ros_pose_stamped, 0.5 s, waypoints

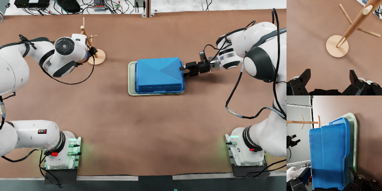R 422 -194 66, -5 93 -35, 0 -35 -94, 89. L 454 366 203, 45 8 -89, 54 -81 20, 89. Camera -116 36 1043, 37 1 -93, -2 -100 -2
right_pose: {position: {x: 0.4221, y: -0.1942, z: 0.0663}, orientation: {x: -0.822, y: -0.014, z: 0.022, w: 0.569}}
right_gripper: {position: 0.0894}
left_pose: {position: {x: 0.4541, y: 0.3660, z: 0.2026}, orientation: {x: 0.923, y: 0.303, z: 0.235, w: 0.034}}
left_gripper: {position: 0.0888}

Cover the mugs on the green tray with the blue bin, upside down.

right_pose: {position: {x: 0.4240, y: -0.2247, z: 0.0658}, orientation: {x: -0.817, y: -0.009, z: 0.013, w: 0.576}}
left_pose: {position: {x: 0.4543, y: 0.3657, z: 0.2026}, orientation: {x: 0.923, y: 0.303, z: 0.235, w: 0.034}}
